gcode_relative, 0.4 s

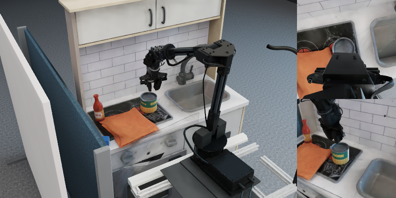R 292 15 109, 25 -9 -96, -27 -96 2, 16. Camera -582 607 746, 70 -46 -55, -55 -84 0

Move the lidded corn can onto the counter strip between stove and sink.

G91 G1 X8.9 Y-17.2 Z-15.9 A0.1 B-7.2 C-4.4 S14.3
